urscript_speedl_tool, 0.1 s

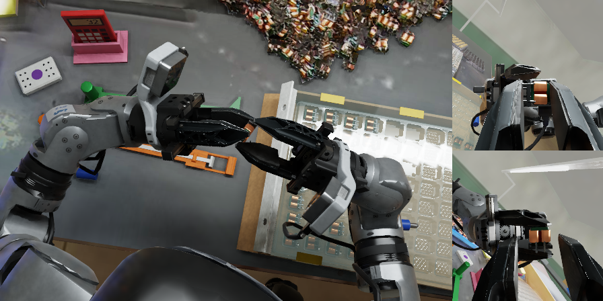R 30 494 132, -89 -38 25, 45 -73 51, 33. L 18 487 140, 92 -37 -15, -37 -66 -66, 21. Camera 724, 0 97 23, 100 0 0

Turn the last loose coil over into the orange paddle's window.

speedl(in_tool([0.001, 0.004, 0.001, -0.03, 0.00, 0.01]), a=5) # right
rq_move(224) # right
speedl(in_tool([0.000, 0.000, 0.000, 0.00, 0.00, 0.00]), a=5) # left
rq_move(211) # left
